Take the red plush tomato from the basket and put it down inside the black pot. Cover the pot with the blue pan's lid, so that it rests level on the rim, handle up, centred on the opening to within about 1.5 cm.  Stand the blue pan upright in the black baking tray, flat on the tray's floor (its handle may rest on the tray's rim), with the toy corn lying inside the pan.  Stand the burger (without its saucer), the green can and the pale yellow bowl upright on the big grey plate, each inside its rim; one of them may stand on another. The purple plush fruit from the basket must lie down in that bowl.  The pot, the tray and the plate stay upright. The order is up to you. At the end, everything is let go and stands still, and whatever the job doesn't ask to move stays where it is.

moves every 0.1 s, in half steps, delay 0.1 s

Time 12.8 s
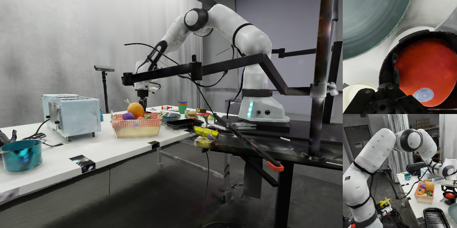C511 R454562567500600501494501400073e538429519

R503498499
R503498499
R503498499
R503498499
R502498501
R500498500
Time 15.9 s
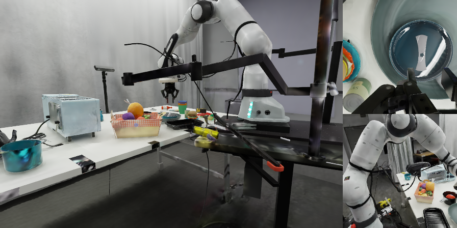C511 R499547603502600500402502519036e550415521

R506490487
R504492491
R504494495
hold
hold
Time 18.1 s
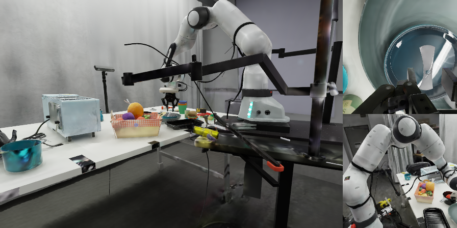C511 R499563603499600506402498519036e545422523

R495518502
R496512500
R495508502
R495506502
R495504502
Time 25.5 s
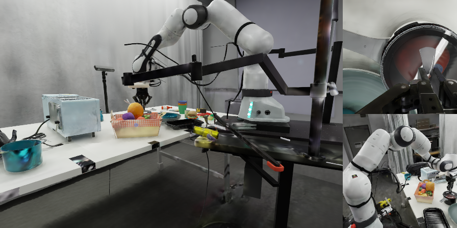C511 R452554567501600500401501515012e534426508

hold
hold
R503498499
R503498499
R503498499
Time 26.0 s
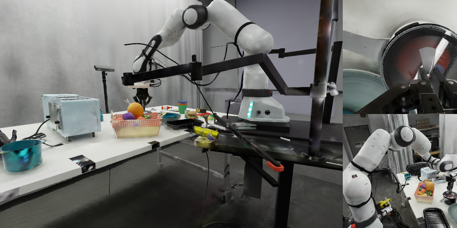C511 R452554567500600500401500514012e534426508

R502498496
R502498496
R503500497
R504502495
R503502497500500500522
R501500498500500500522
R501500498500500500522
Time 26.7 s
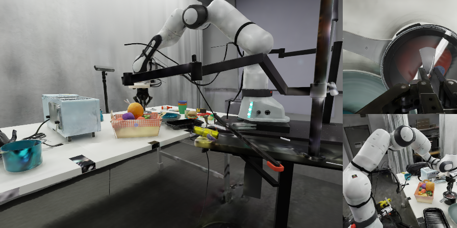C511 R453555567500600500401501514016e534426508

R500498500500500500514
R499498502500502500505
hold
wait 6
R499470502
R498440504
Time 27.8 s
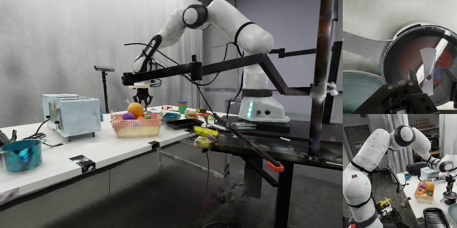C511 R453554567500600500401500514034e534425508

R523426537500488500500
R550422567501478498500
R583454602500464496506
R606486624501456494506
R613514632501452494508
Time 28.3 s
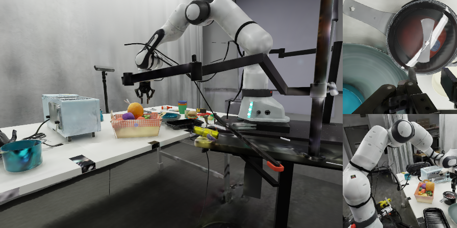C511 R457544577497600500400497505037e539421511

R609528630501448494500
R600532628501446494505
R592536629503446495500
R583536631503448495506
R576538632503450497500
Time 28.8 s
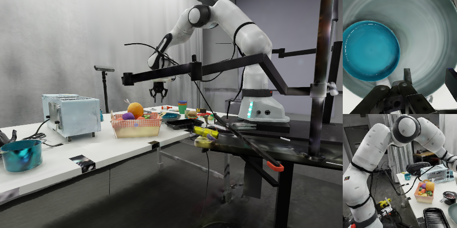C511 R479546601499600499403498476045e546421523

R558534613502456496505
R543532593502462496500
R519526559503474495500
R503520532501482494500
R493516515501488494500
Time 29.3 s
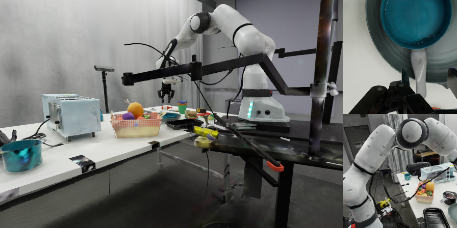C511 R490549619497600500410497457050e551426533

R491512509501492494500
R496512509501492494500
R499512511501494494500
R499512511501496494500
R498510508
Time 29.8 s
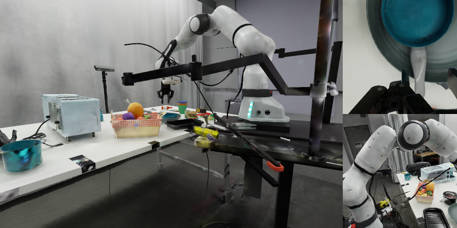C511 R489550619499600500411499454050e550428533

R499506506
hold
hold
R503496499
R503496499
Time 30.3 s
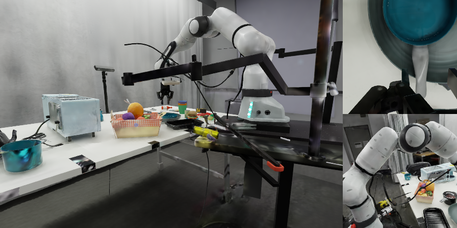C511 R489552620500600500412500453050e549430534

R502496496
R502496496
R502496496
R502496496
R502496496
R502496496
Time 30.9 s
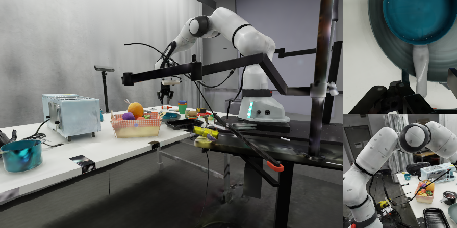C511 R489552621500600500411500454050e549431534

R495530496500496500491
R491562496500492500491
R491588496500492500491
R489608499502492501500
R487598509503492503500
R486582516505494504500
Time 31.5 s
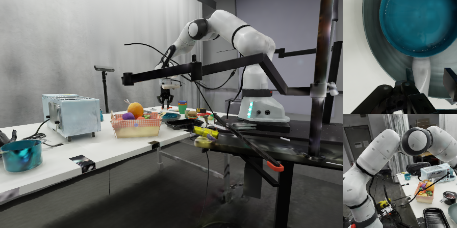C511 R490561618502600498412501453040e548435535

R489558515505494504500
R490540511504496506500
R490526511504496506500
R488516512504496506500
R488512512504496506500
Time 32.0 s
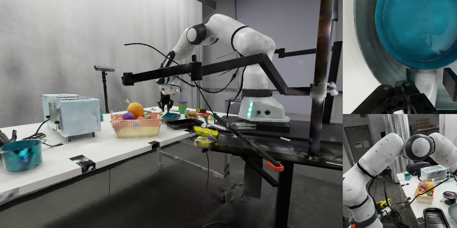C511 R490569617503600499412502452040e547440537

R488512512504496506500
R490512511504496506500
R490512511502496505500
R492512507502496505500
R495510506
R496506505
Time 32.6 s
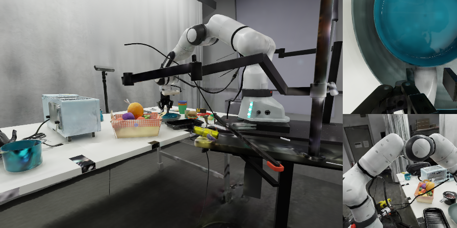C511 R489570618501600500413501451040e547441537

R497502503
hold
R496498498
hold
hold
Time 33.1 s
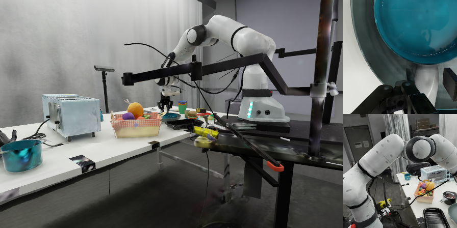C511 R489571619500600501413500450040e547442538

hold
hold
hold
R501500498498500499460
R503500499498500499460
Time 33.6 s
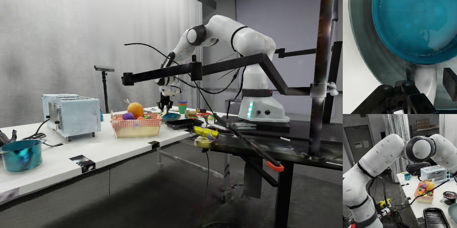C511 R488571619500600500413500450039e547442538

R503500499498500499462
R503500499499500497472
R503500499499500497472
R503500499499500497472
hold
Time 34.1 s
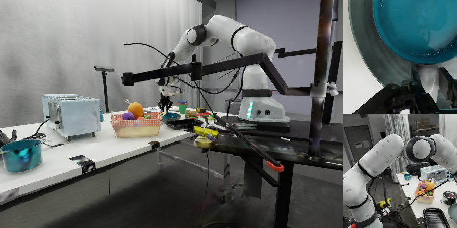C511 R488571619500600500413500450028e547442538

hold
hold
hold
R502472501
R502444501
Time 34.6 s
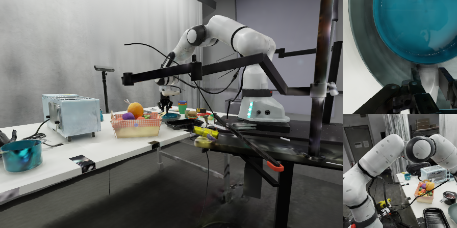C511 R488571619500600499413500450028e547441537

R507412479502488501490
R517384455502476501490
R533394410501452498490
R550412369499434497490
R561440339499420497490
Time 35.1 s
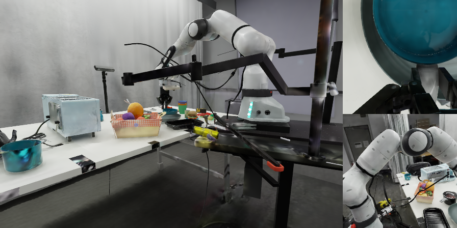C511 R488559616499600500421499439028e549432534

R566458325503414499490
R570466321504410502490
R572468322504410502490
R573464322504410502490
R574460327503410503490
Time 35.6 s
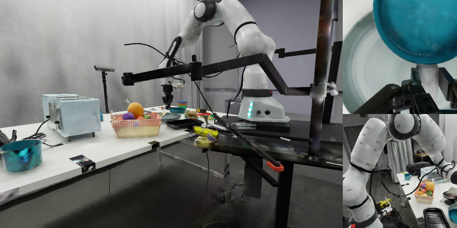C511 R496556589501600498462499408028e555414525

R574464327505408504490
R573468329505408504490
R570480340506410505490
R564488351504412506490
R555494382504426506490
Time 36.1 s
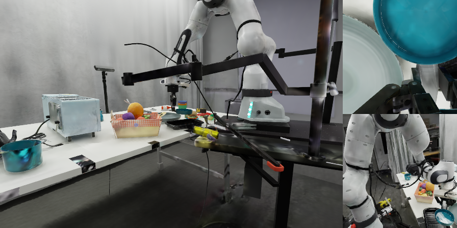C511 R505555561503600497516497401028e562402517

R546496411506440507490
R532492449506460507490
R522486473506476507490
R513482486506486505490
R508478493506492505490
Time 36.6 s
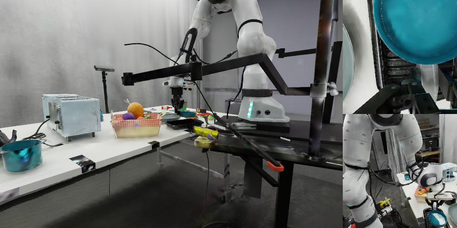C511 R511557548503600497543496410028e565399513

R506478492506494505490
R509482491505496504490
R509486491
R507492494
R502498496
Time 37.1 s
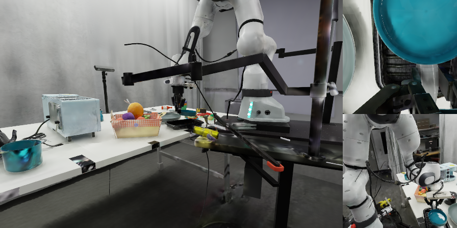C511 R512555547500600500547500412028e567397512

hold
R497506501
R497506503
R497506503
R497506503
R495506502
R495506502
R495506502
R495506502
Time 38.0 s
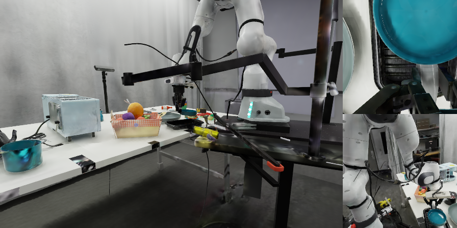C511 R512554547500600500546500411028e568397511

R495504502
R497502503
R497502501
hold
hold
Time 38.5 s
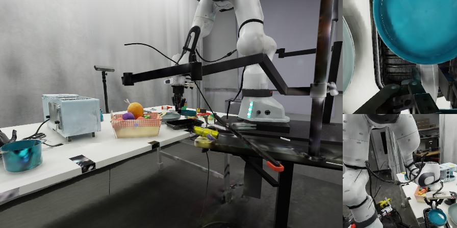C511 R512555547500600500546500411028e567398512

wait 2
R493526501
R484554501
R484574501
R488586501
R492578503
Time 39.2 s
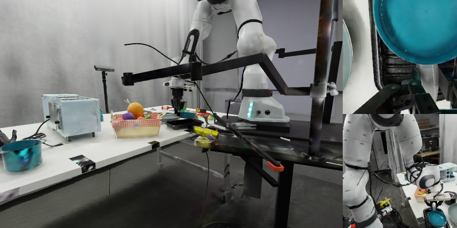C511 R510560547500600500546500411028e564401515

R496564505
R500544504
R505530503
R505516503
R505506504
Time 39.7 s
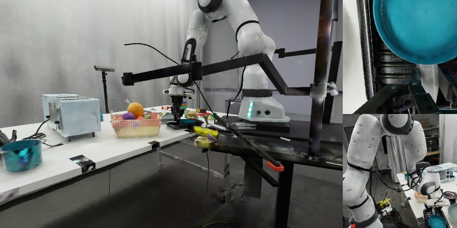C511 R510571546500600499546499411028e557408520

R504500506
R504498506
R504498506
R505498504
R503498503
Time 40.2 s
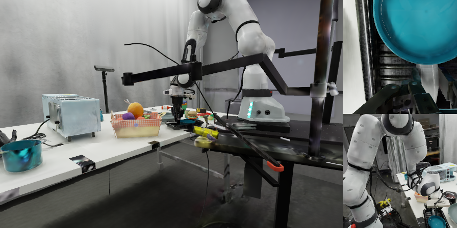C511 R510571546500600499546500411028e556409520

hold
hold
hold
hold
hold
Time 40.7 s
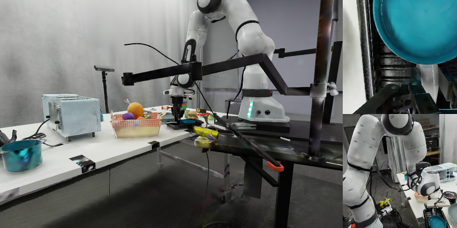C511 R510571547500600500546500411028e556409519

R500498500500502500518
R500498500500502500518
R500498500500502500518
R500498500500500500513
hold
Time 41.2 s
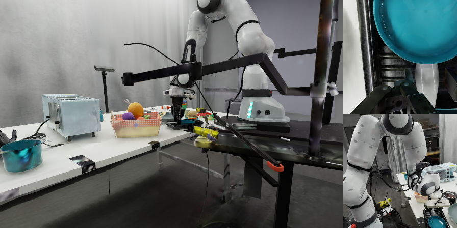C511 R510571547500600500546500411044e556408519

hold
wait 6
R501470498
R503440499
R515398516498506499500
R531366532498512499500
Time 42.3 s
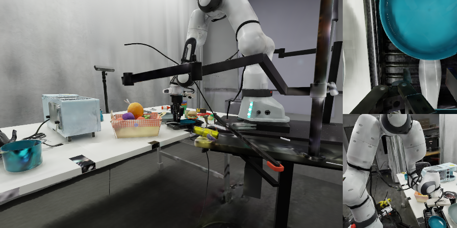C511 R509568548499600501546501411046e558406518

R559374572496530498512
R584398605496542498512
R599434625496550500519
R600464632496554500510
R597482638494554499517
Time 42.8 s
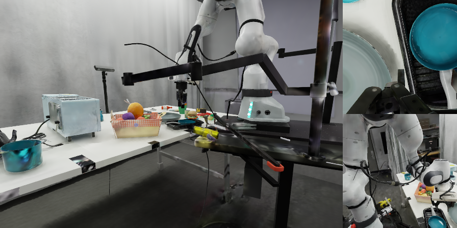C511 R519549566500600503525503403062e572396514

R587488641494556499509
R578490642493556501517
R570496643493556501508
R555504620493548501511
R540510598493538501500
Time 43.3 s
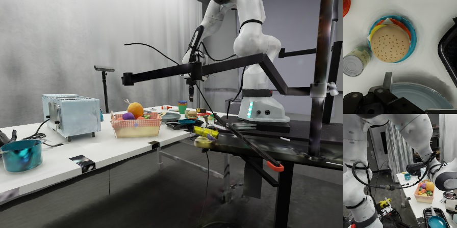C511 R538543592500600503491503400084e578396518

R517516559493526501500
R500520529493514501500
R491520509493508501500
R489518499493506501500
R490516498493504501500
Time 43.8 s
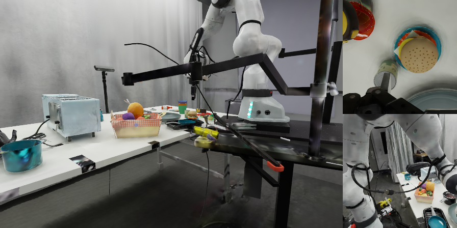C511 R543543602501600503479503402088e579399523

R490516498493504501500
R491514500495502502500
R493510501
R496506500
hold
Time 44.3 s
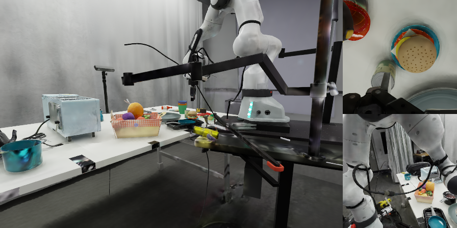C511 R541545602500600500477500403088e578400524

hold
R504496500
R504496500
R504498500
hold
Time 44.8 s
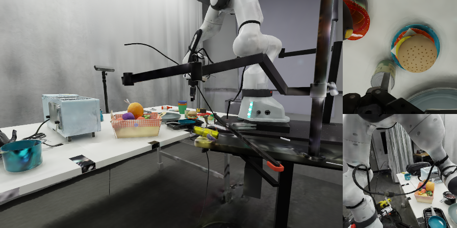C511 R541545602500600500477500403088e578400525

hold
hold
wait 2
R498510504500516500500
R494524508500530500500
R493546510500554500500
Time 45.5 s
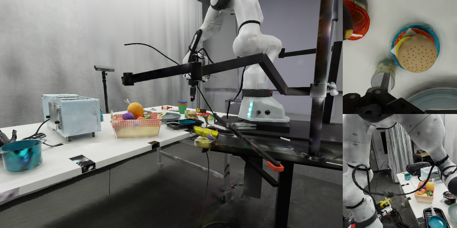C511 R541545602500600500475499403088e577401525

R494566513501572498500
R493588515503566497500
R493602519503556497500
R493602519505536498500
R495598520505522498500
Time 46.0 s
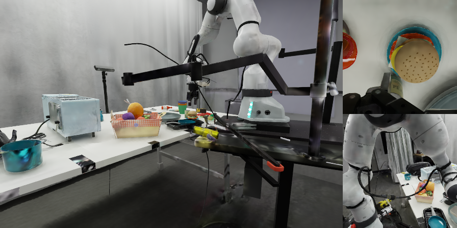C511 R541555601499600497444497417088e574406530

R497580521506512496500
R497564521506508496500
R498546514505506498500
R498534508505504498500
R498522508505504498500
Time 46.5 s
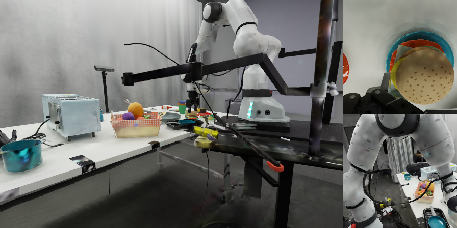C511 R541567601499600497439497421088e570413536

R498516508507504499500
R498512510507504499500
R496510509507504499500
R497510507505504498500
R497510507
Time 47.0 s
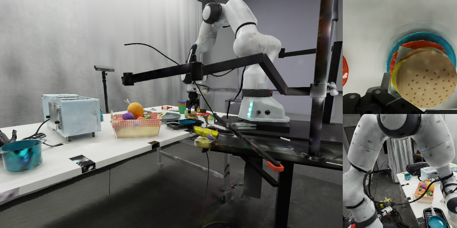C511 R541568601499600498439498421088e570414536

R499510506
R502508505
R503506503
R503502503
R503498503
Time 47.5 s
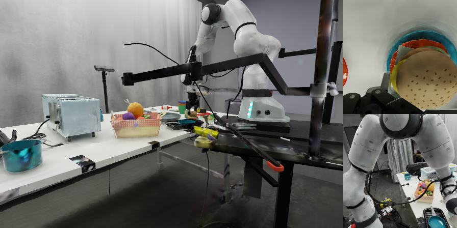C511 R541570602500600500438500422088e568415536

R501498503
hold
hold
hold
hold
R501498498500498500460
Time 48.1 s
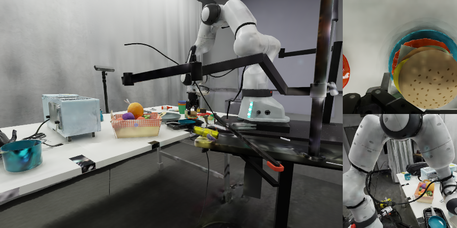C511 R541570602500600500437500422088e568415536

R501498498500498500460
R501498498500498500460
R501498498500498500460
R501500498500498500460
R501500498498498499460
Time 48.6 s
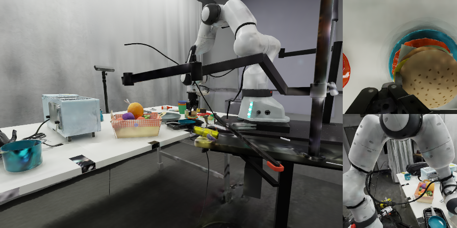C511 R541569602500600500437500422063e568415536

R501500498498498499460
R501500498498498499460
hold
hold
hold
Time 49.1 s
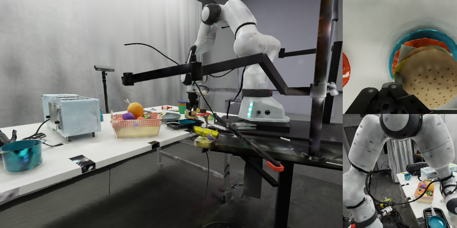C511 R541569602500600501438501422063e568415536

hold
R501466498
R501434498
R470390497
R442352497
R390366491
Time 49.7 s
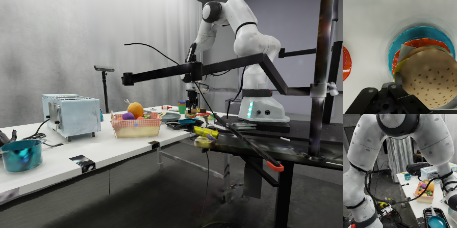C511 R539563603500600499439499421063e568412534

R350396486
R326448481
R320490485
R349522494
R378540505
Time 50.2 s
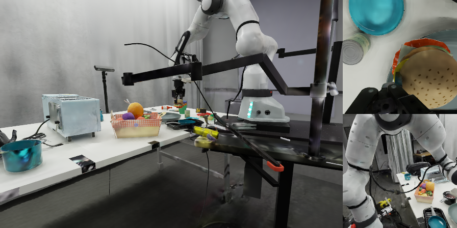C511 R511547599500600499440499420063e564407525

R427538515503506499490
R463526518503506499490
R483512517
R491502514
R492496512
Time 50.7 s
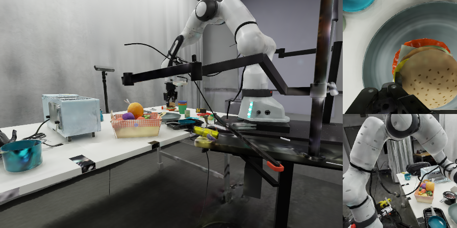C511 R500552598500600499440500420063e557414527

R496496509
R497498507
R498502504
hold
hold
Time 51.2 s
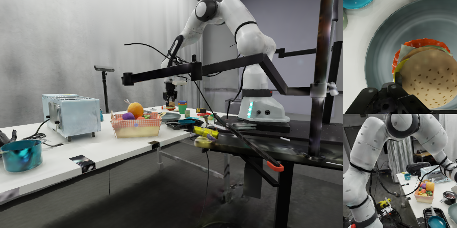C511 R499552600500600500438500422064e557414527

hold
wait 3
R496526505
R494554508
R493574510
R493584510
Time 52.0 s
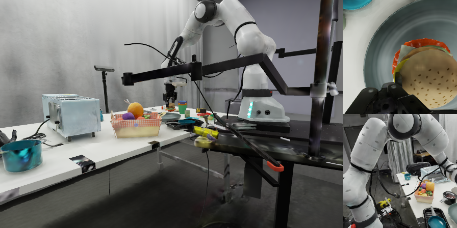C511 R499555600501600500438500422064e556416528

R490574511
R490560511
R492540507
R495526502502500505490
R495512502502500505490
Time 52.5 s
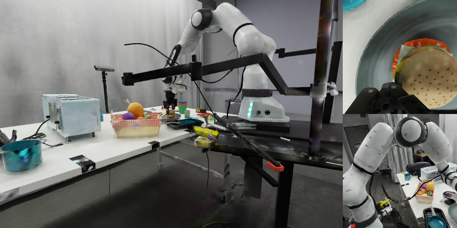C511 R500567600503600499438501421064e552424532

R493504501502500505490
R492502503502500505490
R492500503502500505490
R492502503502500505490
R492502503502500505490
R493502501502500505490
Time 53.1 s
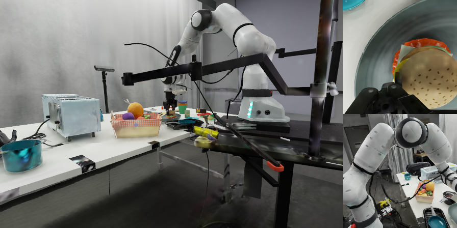C511 R500568600502600499438501421064e552424532

R496502498
R497502497
R500500496
R503500495
R504498495
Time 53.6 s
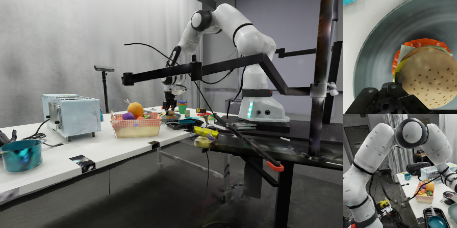C511 R499568601501600501438501421064e552425532

R504498495
R504498495
R504498495
R504498495
R504498495
